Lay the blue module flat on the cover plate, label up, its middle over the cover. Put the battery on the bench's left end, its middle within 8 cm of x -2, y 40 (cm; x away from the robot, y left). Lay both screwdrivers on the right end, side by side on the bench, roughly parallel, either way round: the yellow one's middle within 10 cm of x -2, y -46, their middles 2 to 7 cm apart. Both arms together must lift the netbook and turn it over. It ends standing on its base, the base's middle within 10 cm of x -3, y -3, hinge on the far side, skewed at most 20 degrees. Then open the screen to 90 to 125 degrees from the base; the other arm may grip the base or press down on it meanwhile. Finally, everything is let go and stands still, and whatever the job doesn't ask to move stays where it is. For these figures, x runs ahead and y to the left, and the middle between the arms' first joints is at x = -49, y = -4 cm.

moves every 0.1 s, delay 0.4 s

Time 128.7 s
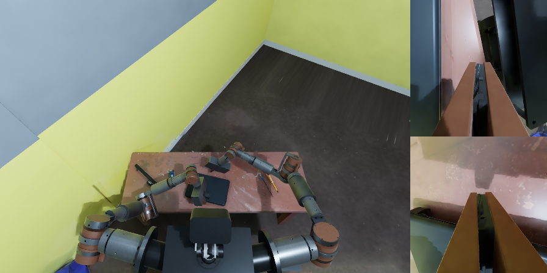C556 R510837415464593512591537483000e605759371 L500832358524591466480471406000e417793351

R501510500500501500500 L500511501
R500508497 L500511500
R499506493 L499512500
R499503491 L500508504
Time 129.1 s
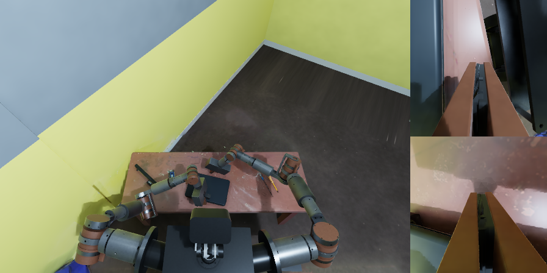C556 R511842415464593512591537482000e604761370 L500837358524591466479471407000e416792352

R498501490 L501504508
R499501495 L502501510
R500500499 L503498510
L503497511
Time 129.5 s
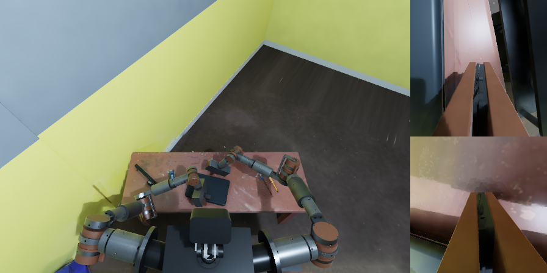C556 R510844412464593513591537481000e605763369 L500842359523591466479470407000e416793351

L502497511
L502494509
L502491508e499490510
R499500498 L501489507e498490510
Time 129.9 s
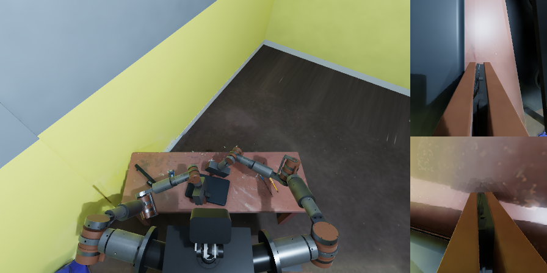C556 R511845412465593514591537481000e605763369 L501842362522591465478470407000e417791353

R499500498 L500488506
R498500497 L500488505
R498500497 L500489504
R498499498 L500494504
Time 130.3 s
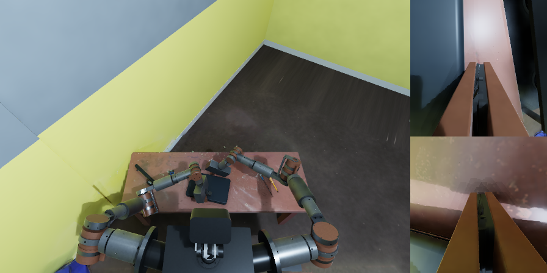C556 R512845414465593515591537480000e605763369 L502839364522590464478468408000e418788356

R498499497 L500494504
R498500497 L500492503
R498500498 L500493503
R499500498 L500494502e497495506
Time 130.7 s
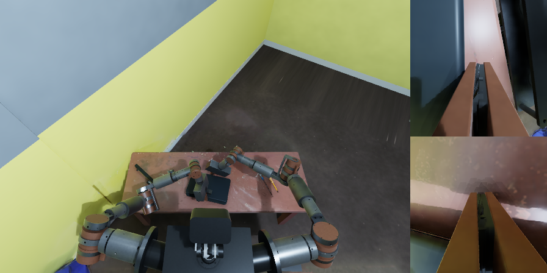C556 R512845414465593515591537480000e606763369 L502835364522591464478469408000e418786358

R498500497 L500494500e497495506
R498500497 L499494500
R498499498 L499495500
R499496501 L499494498
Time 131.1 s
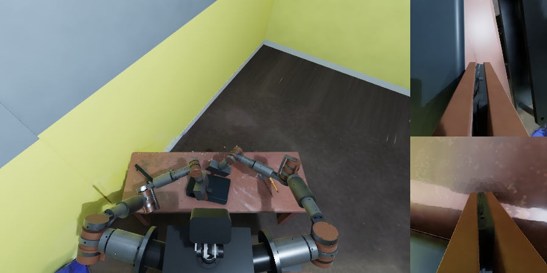C556 R512845414465593515591537480000e605763369 L502832365523591464478469407000e418785359

R500492504 L499491496
R500490505 L499490496
R501490506 L500490495
R501494504 L500495497
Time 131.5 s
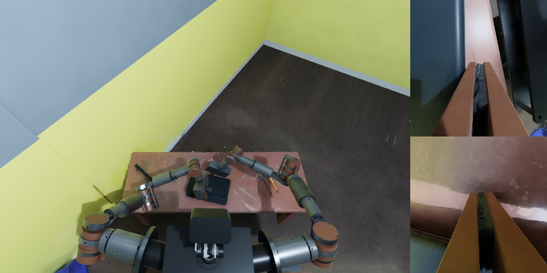C556 R511845412465593513591537481000e605762369 L502829365523591465478470407000e417784360

R500498502
hold
hold
hold
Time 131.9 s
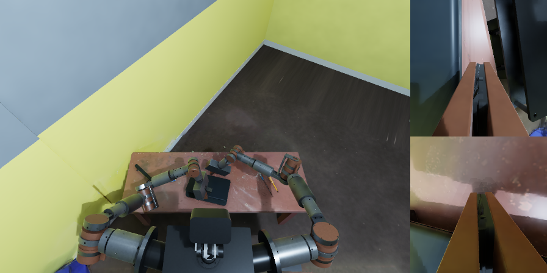C556 R511842413465593513591537481000e605761370 L502825364524591466478471407000e417784360

R504499502 L499502499505500499500
R508497505 L499506498510501498500
R509495507 L498509496514501497500
R509495507 L498510495517500496500
R509496507 L498511494517501496500e491527474
R509497507500501500500 L497511494517501497500e495530468
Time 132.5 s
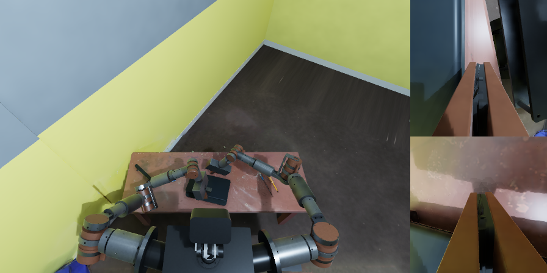C556 R513841415465593513591537481000e606761370 L501826364525593473478478405000e415786358

R510497506 L498512494517500496500
R511497504 L499510494517501496500
R511498503500500499500 L499510496517500497500e492524467
R512498503 L499509499517500497500e496529455
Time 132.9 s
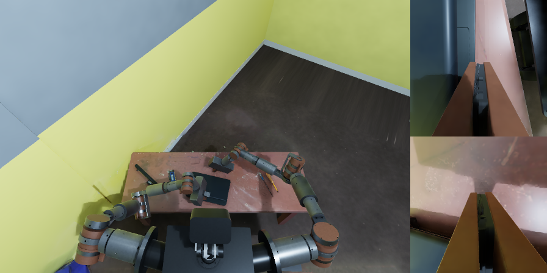C556 R517839417465593513591537481000e610760371 L500831363531595499477506403000e409795351

R512498502500500499500 L501508500516500496500
R512500502 L501507502516500496500
R511499502500500499500 L501507504516500497500e495521448
R512499501 L502506506515500497500e493516454
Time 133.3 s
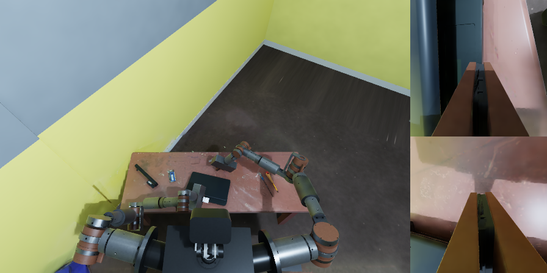C556 R522838419466593513591536480000e613759371 L500834363536590525478534409000e405805337

R512499501500500499500 L501503508511500497500
R512500501 L501500508508500498500
R512500501501501499500 L501493508505500500500e507504480
R512499501 L501488505e515505476
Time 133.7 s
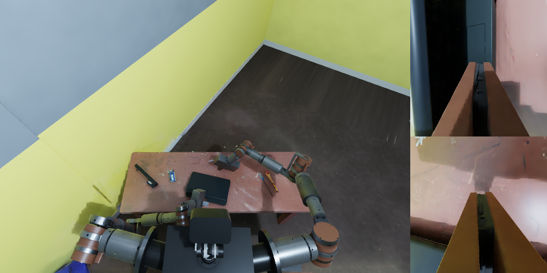C556 R527837419467593513592535480000e617758371 L502836365543578546480557420000e403813319

R512499502500500499500 L501488503
R512500502 L501488504
R512499501500500498500 L502487505e514501488
R512499501 L502486506e517501485
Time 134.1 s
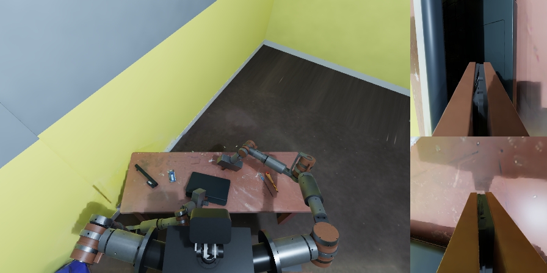C556 R532837419468594513592534480000e621757371 L503833368544573552481564426000e404815311

R511499502 L501488505
R512500501 L502487506
R513500501500500499500 L502487507
R513499502 L502488507e509498501
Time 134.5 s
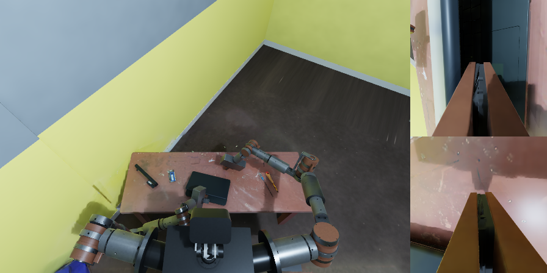C556 R537837420470595513593532480000e624756371 L503829370543574551480563425000e409815309

R512499501500500498500 L502488507e510498501
R512500501 L502488508
R511499502 L502488509
R512499502 L502489509
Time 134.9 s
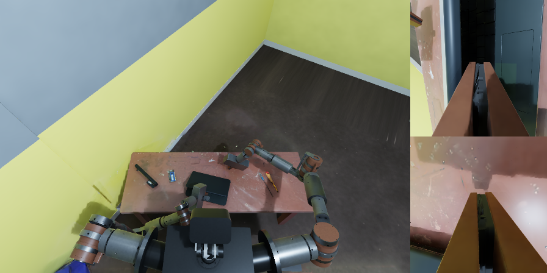C556 R542837421471595513593531480000e628755370 L503824372544574551480563425000e414814310

R512499501500500499500 L502489509
R512499501 L503489510
R512500501500500498500 L503490510
R512500501 L502490510e499495518
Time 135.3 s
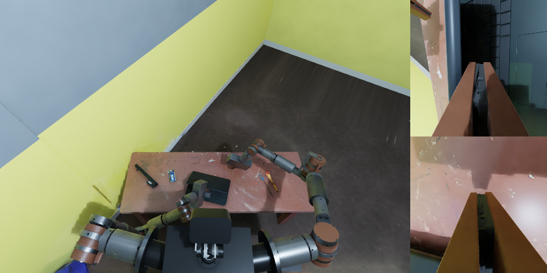C556 R548836421473595513594529480000e631754370 L504819376544574551481563425000e417813312

R512499502 L502491511e498494520
R512499502 L503491512
R512499501500500499500 L503491511
R512500501 L503492511
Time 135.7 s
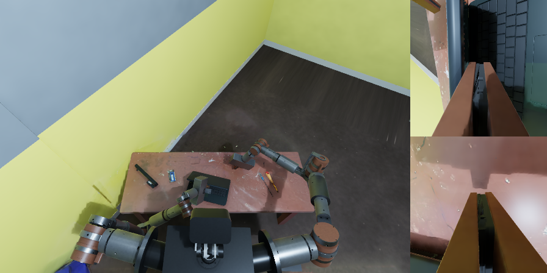C556 R553836421475596513594527480000e635753369 L505814380544574551481563425000e420811317

R512500501500500498500 L502493512e497494518
R512499501 L502493513e495493521
R511498501 L503493513
R513499501 L503493513
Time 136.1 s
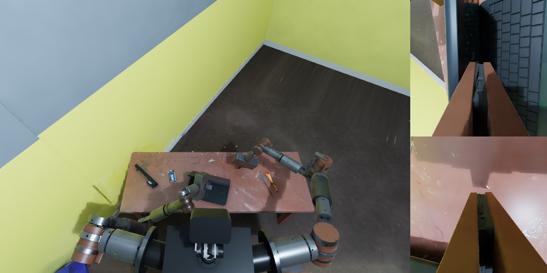C556 R558836422476596513594526480000e638753369 L506811385544574551481563425000e421808324

R508498501500500499508 L502494513
R504497501500500499508 L502495513e495492518
R502495501500500500507 L503496513e493492520
R502495500 L502496514
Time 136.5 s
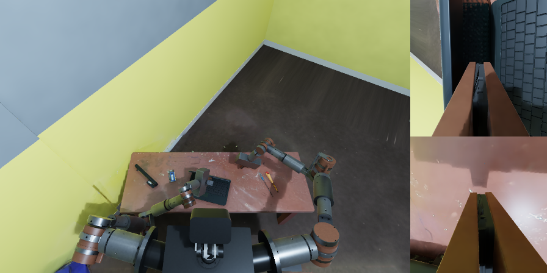C556 R563835422477597513595525480000e641751368 L508809390544574551481563425000e421805330

R503495500500500500506 L502497513
R503495500500500500505 L503497513
R502496501500500500506 L503498514e495492516
R502496501500500500506 L503498514e492491518
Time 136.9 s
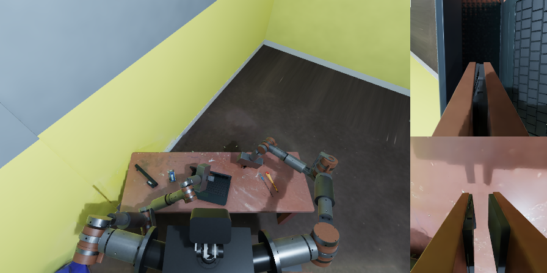C556 R565834422478597513595524480011e642750368 L509806395544574552481564425000e421802336

R502495500500500500507 L502498514
R503495500500501500505 L502499513
R503495501500501500506 L502500513
R503495501500500500505 L503501514e495492513
